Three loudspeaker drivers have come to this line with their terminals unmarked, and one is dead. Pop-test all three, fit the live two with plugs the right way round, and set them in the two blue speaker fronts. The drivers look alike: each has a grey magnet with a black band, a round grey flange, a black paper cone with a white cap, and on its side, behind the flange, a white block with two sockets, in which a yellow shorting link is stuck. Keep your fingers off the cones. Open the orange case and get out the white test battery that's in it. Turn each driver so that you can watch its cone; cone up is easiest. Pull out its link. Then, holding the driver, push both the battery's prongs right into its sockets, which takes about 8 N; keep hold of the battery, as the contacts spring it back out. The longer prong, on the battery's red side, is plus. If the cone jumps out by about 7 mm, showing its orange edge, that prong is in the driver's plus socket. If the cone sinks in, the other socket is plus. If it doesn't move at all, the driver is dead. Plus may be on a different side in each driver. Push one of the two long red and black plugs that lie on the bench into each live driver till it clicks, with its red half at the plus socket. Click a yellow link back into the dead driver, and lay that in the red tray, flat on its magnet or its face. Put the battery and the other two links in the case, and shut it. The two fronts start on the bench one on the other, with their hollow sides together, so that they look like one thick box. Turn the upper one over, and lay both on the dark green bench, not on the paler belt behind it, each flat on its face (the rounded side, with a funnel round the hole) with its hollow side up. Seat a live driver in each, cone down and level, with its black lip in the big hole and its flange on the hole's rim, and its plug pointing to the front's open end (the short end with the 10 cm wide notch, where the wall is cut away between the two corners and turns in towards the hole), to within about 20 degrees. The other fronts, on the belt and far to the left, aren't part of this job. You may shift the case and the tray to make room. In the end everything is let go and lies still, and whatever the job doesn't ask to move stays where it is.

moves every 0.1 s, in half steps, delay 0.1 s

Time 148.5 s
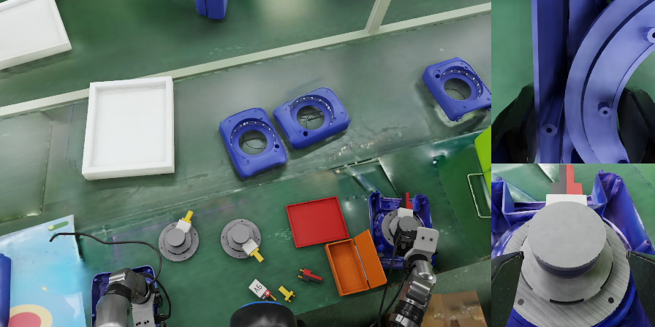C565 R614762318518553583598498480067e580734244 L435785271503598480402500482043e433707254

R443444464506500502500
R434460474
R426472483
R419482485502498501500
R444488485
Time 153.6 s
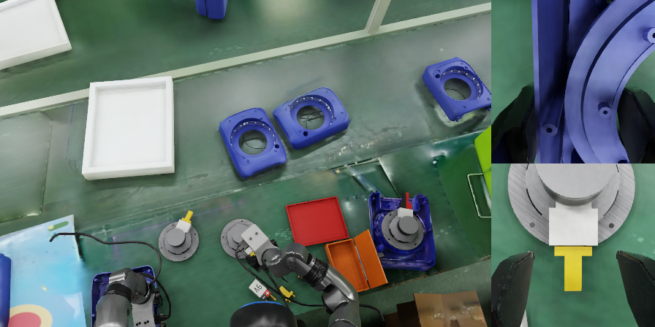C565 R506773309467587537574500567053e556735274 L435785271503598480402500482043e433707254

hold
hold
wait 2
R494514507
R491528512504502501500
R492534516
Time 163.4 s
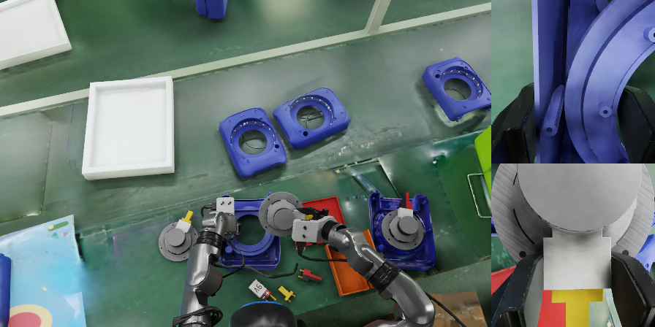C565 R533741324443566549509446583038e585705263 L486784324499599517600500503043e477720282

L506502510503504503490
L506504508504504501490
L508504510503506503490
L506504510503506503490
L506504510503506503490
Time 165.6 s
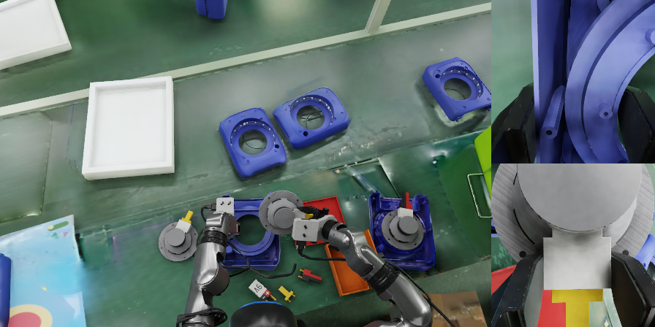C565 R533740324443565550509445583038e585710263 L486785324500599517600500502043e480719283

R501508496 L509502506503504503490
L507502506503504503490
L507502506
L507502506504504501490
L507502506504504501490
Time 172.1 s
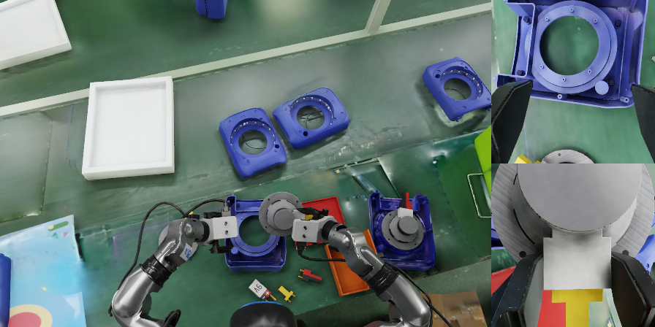C565 R533741324443566549509446583038e585711263 L490745312557581516506515401066e440709267

L501478465513522506500e485494479
L501478473512518503500e488494484
L500480484512514503500e491496487
L502480494510508501500e494498490
L503480503509504496500e497498495
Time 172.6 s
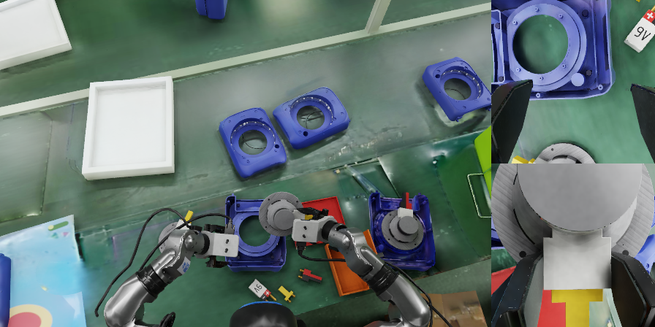C565 R533741324443566549509446583038e585711263 L490745304553584509490517402066e437708264

L502480509509500496500
L501480511509498496500
L501480511509498496500
L501480511507498496500
L502482509507498496500
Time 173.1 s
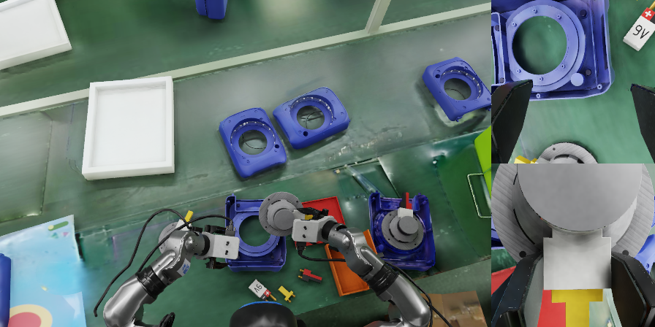C565 R533741324443566549509446583038e585711263 L490744304554584511489520403066e437708263

L500490506
L501494504
hold
hold
hold
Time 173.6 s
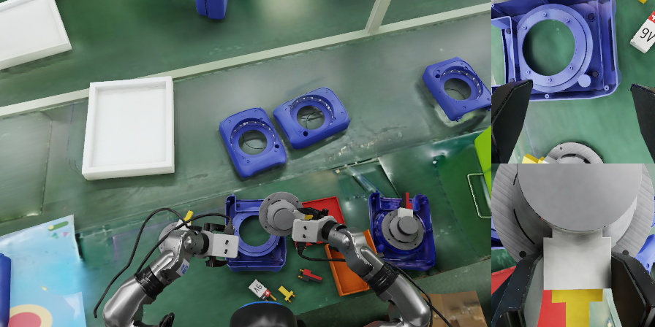C565 R533741324443566549509446583038e584712264 L490743305554583513489522403066e437708263

R475514493494492507490
R448528486488484513490
R444534485488480513490
R444532483489478510490
R441534480489476510490
R441532480489478510490
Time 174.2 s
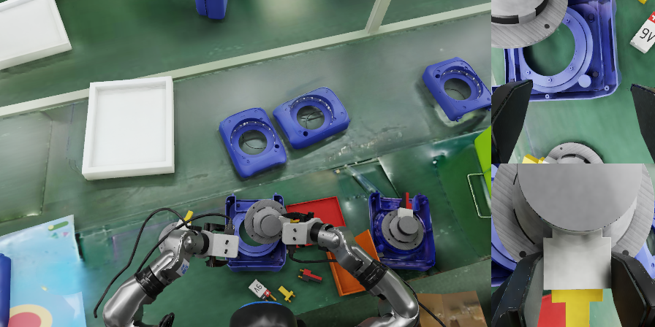C565 R522747320432563536504453588038e581717267 L490743305554583513489522403066e437708263

R442534478490476508490
R442532476492474506490
R445530475492474506490
R465518483495484503490
R471514486498486501490
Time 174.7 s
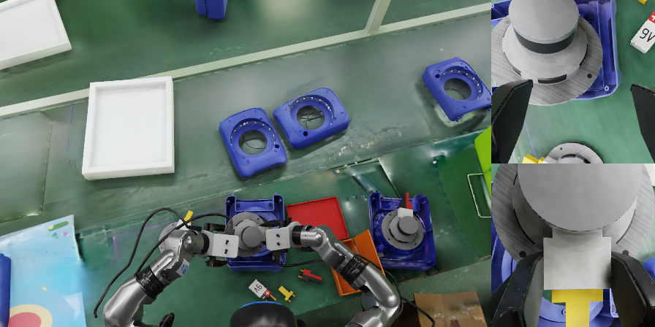C565 R509754315422561518490461591038e574723271 L490743305555583513489522403066e437708263

R471512484498486501490
R467512483497484503490
R474510487498486501490
R478508488498488501490
R480506489500490500490
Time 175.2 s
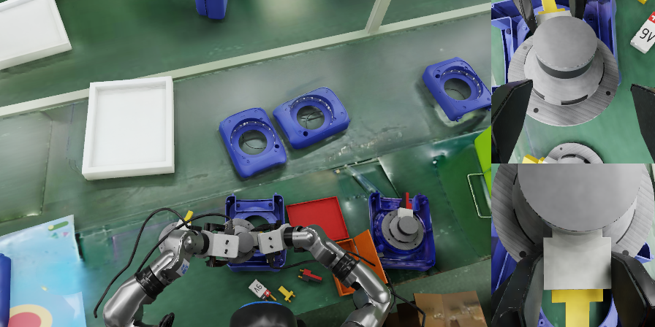C565 R504757313421560511484462591038e571725273 L490743305555583513489522403066e437708263

R480504489499490502490
R480504489499490502490
R482504491499490502490
R486502492500492500490
R489500493
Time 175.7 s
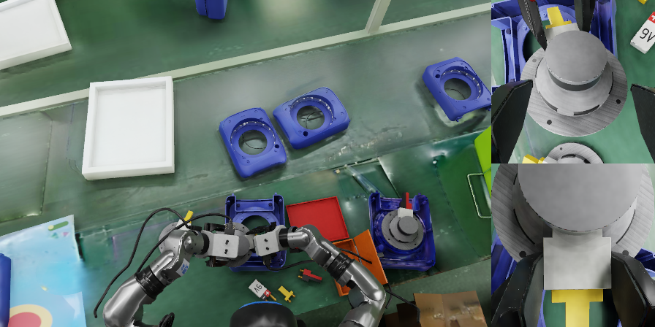C565 R501759312420559506480463591038e569726274 L490743305555583513489522403066e437708263

R493498494
R493496494
R493496496
R493496496
R495498497
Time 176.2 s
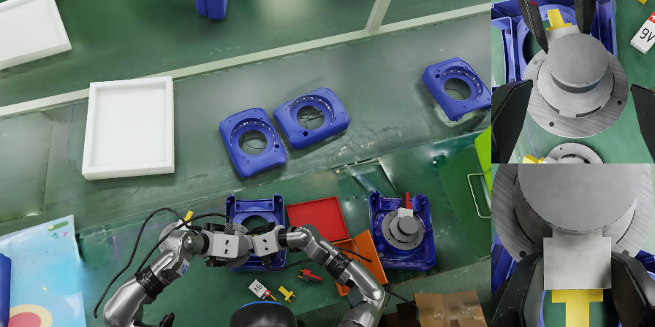C565 R501759311420560506478463590038e568726274 L490743305555583513489522403066e437708263

R497498497
hold
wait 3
L509516504501500496500
L515530506503500495500
L518534509504500493500
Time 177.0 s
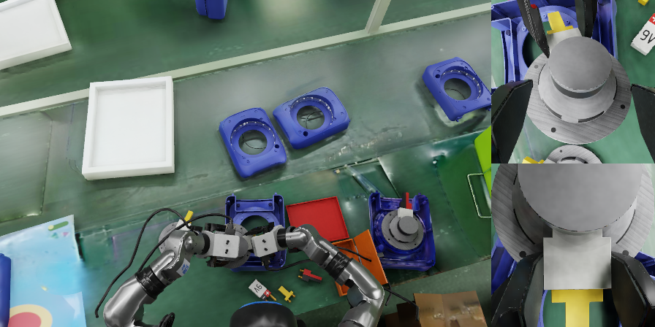C565 R500759311420560505478463590038e568726274 L492745305556582513490522403066e437709264

L511522507
L509518506
L509518504
L509520504
L505516503
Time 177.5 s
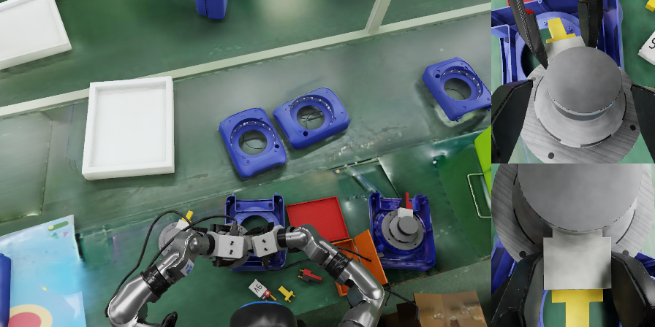C565 R500759311420560505478463590038e568726274 L494749306558580514490524403066e438712265

L506516502
L506516502
L508516502
L505516503
L502510501
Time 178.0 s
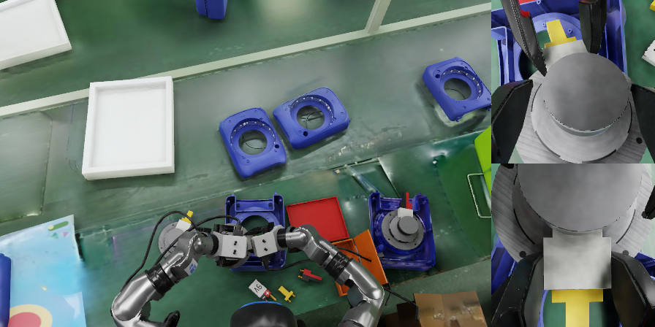C565 R500759311420560505478463590038e568726274 L496752307558580514490524403066e440714266

L498508499
L498504499500500500460
L498504499500500500460
L500502500502500501460
L498502501502500501460
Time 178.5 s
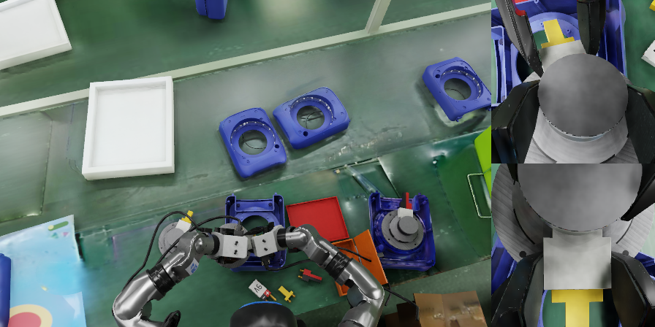C565 R500759311420560505478463590038e568726274 L496752307558580514490523403052e440714266

L499502502502500501460
hold
hold
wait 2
R500500500499500502514
R500500500499500502511
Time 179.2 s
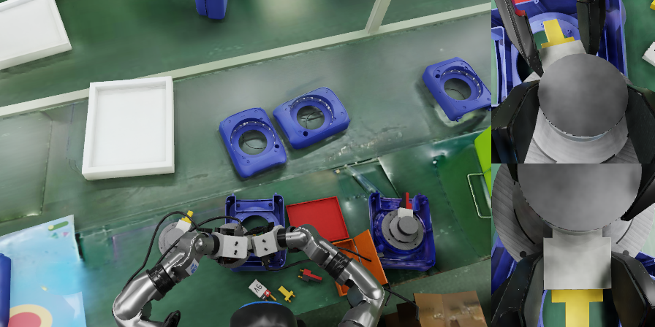C565 R500759311420560505478463590039e568726274 L496753307558580514490524404052e440714266

R500500500499500502509
R505506503 L502496494
R507506504 L502496494
R505506503 L503496497
R529486499 L502496499
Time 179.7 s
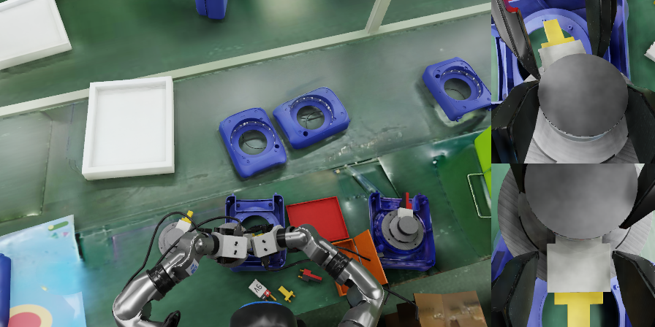C565 R500758311419559504478462590048e569726274 L496753307557581515490525404052e440714266

R552468497
R552470499501498498482
R534484505502496499482
R523498508502496499490
R524504512
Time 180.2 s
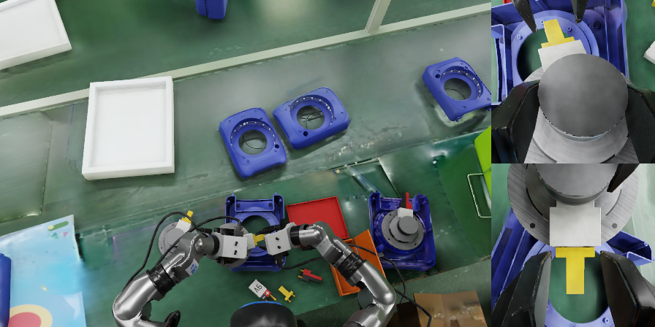C565 R509755312421561505477463590031e573723272 L496753307558580515490524404052e440714266

R520504509502500499500
R518504509
R519504507503500497500
R518504509
R519504507505498495500
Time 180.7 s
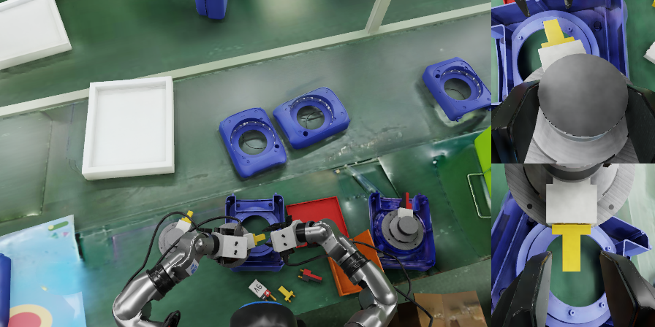C565 R513755314421561506477462590030e574723272 L496753307558580515490525404052e440714266

R513504506
R508502502
R506502502
R504502501
R504502501
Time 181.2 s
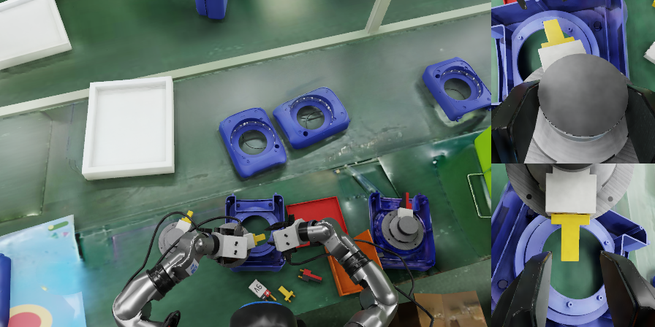C565 R514755314421561506476461589030e574722272 L496753307558580515490525404052e440714266

R504502501
hold
hold
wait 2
R494508500498502501500
R487516501
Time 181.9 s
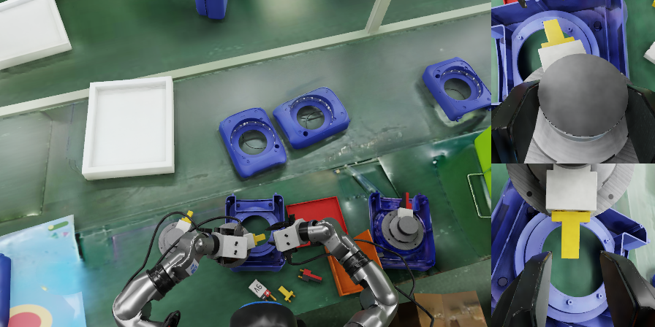C565 R514756314422562506476461589030e574723272 L496753307558580515490525404052e440714266

R483518502499502504500
R485520500
R490514499
R488512499
R486512498
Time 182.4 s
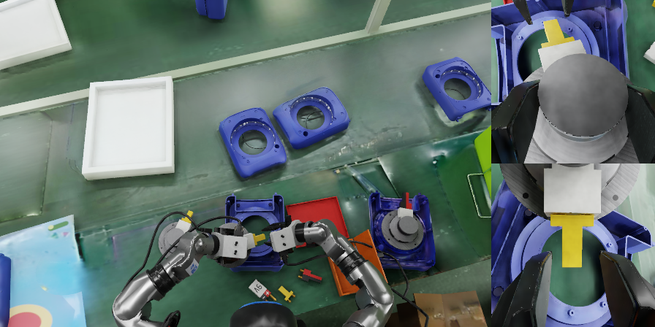C565 R512759315421561507477460589030e572725272 L496753307558580515490525404052e440714266

R484514498
R487512501
R491506502
R496502501
R496500501500500500470
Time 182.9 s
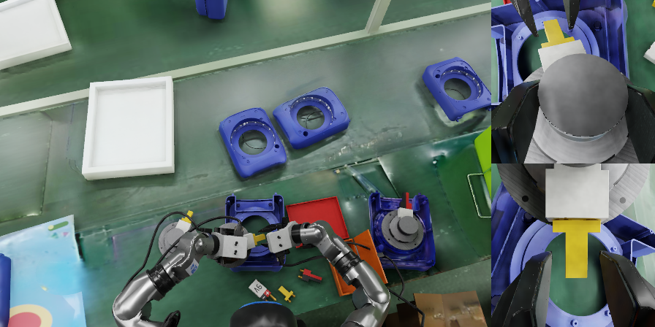C565 R510761315421561506477461589030e571726273 L496753307558580515490525404052e440714266

R496500501500500500470
R496500501500500500485
R496500501500500500488
R498500499500500500488
R498500499499500502488
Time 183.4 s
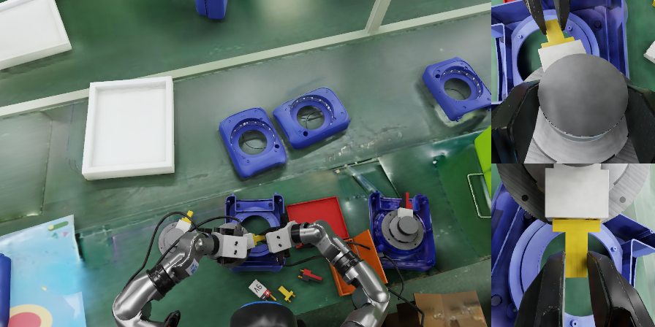C565 R510761315421561506477461589013e570726273 L496753307557581515491524403052e440714266

hold
hold
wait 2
R510504503499502498490 L498500501
R517508507 L496502501500498500490
R525512509499504496490 L494502500
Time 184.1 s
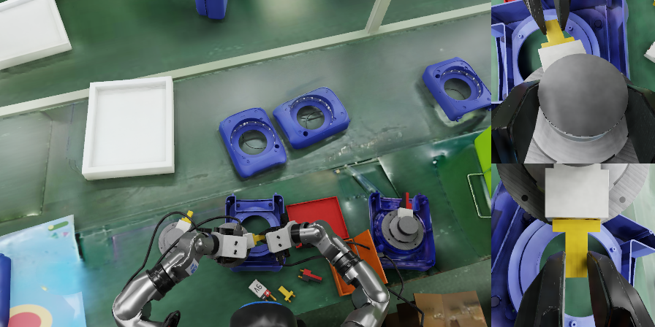C565 R510761315421560507477460589013e570726273 L496753307558580515491525404052e440714266

R528514512498506493490 L491504502
R530516510496508493490 L489504501497496503490
R534518511496508491490 L487504501497496503490
R536518514496510491490 L485506502497494505490
R540522515495510488490 L482506504497494505490
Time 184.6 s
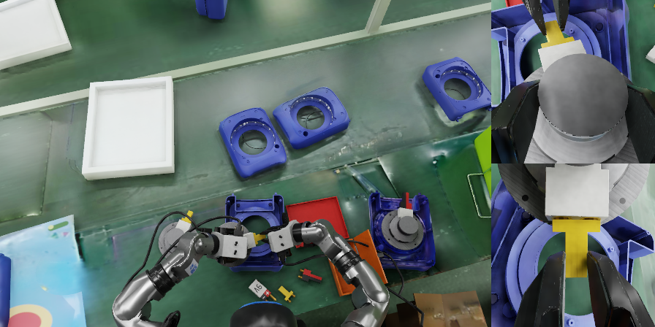C565 R510760315419559506477459588013e570726273 L496752307559580515490526404052e440714266

R542524515495512488490 L482506504497492505490
R542524515495512488490 L483506502497492505490
R540522515495512488490 L483506502497494505490
R540524515495514486490 L481506501497494505490
R540524513495514486490 L481506501497494505490
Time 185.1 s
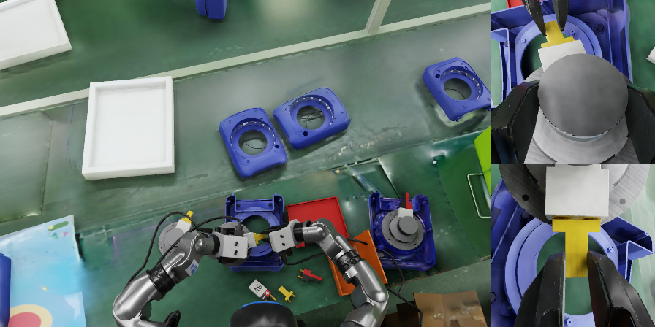C565 R510760315419558505476459588013e570726273 L497752307559579516490526404052e440714266

R540522513495514486490 L481506501497494505490
R540524513495514486490 L481506501495494505490
R540524515495512486490 L481506501495492505490
R538524514495512486490 L481508501495494505490
R540524513495512486490 L481506501497494505490
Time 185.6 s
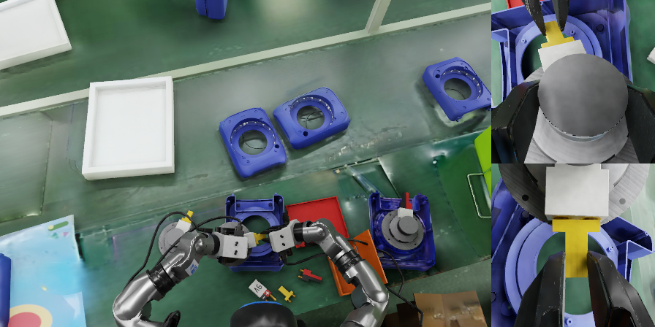C565 R510760315419558505476459588013e570726273 L497752307559579516490527404052e440714266

R540524513495514486490 L481506501497494505490
R540524513495514486490 L482508499495494505490
R540524513495514486490 L481506501495494505490
R540524513493512486490 L481508501495492505490
R500500500500500500490 L500500500500500500490
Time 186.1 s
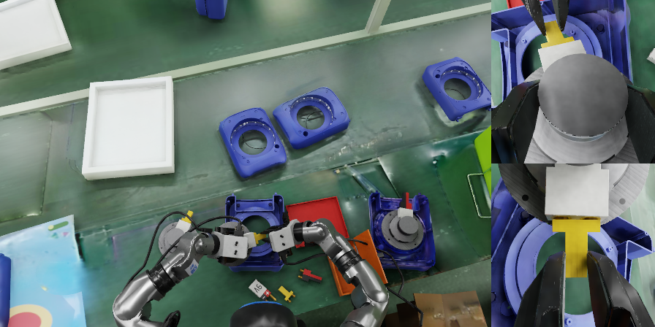C565 R510760315419558506476459588013e570726273 L497752307559579516490526404052e440714266

hold
hold
R506502502
R506504502
R519510507500506494490 L491504502498496501490
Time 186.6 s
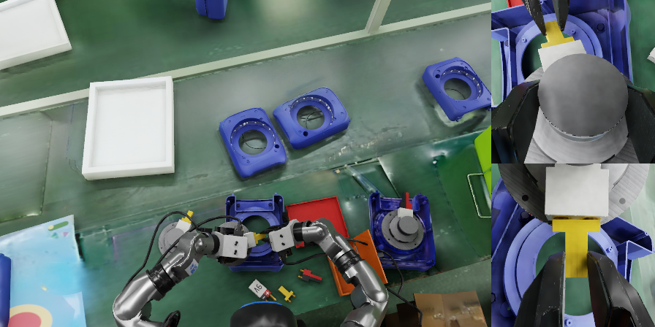C565 R510760316419558506476459588013e570726273 L496752307559579516490526404052e440714266

R532518513499510489490 L485506502497494503490
R530518512499510489490 L485506502497494503490
R536522514497510489490 L478508505497492505490
R543526518497512487490 L476510504496492507490
R549528519496514484490 L474510504496492507490
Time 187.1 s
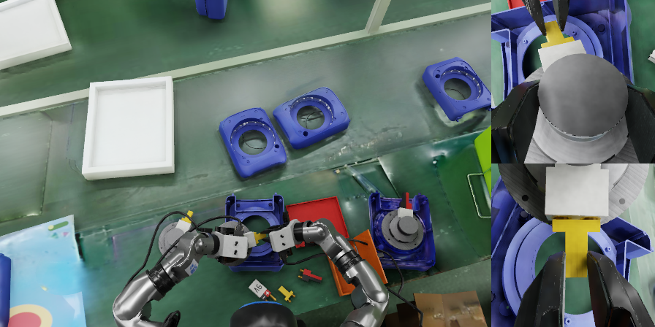C565 R511760316418558506476457587013e570726273 L497752308559579516490527404052e440715266

R553532520494516482490 L472510503494490509490
R556534521494516482490 L470512503494490509490
R560536522493518480490 L468512504494490509490
R566538524493520478490 L466512503494488509490
R570540525492522477490 L464514503493488511490
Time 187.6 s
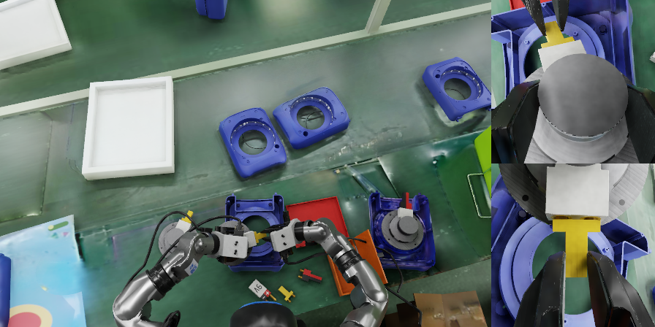C565 R511760316418557506476456587013e570726273 L497752308559579517490528404052e440715266

R568540524492520477490 L464514503493488511490
R569540522492520477490 L464514503493488511490
R569540522492522477490 L465514501493488511490
R567540522492522477490 L465514501493488511490
R567540522492522477490 L465514501491488510490
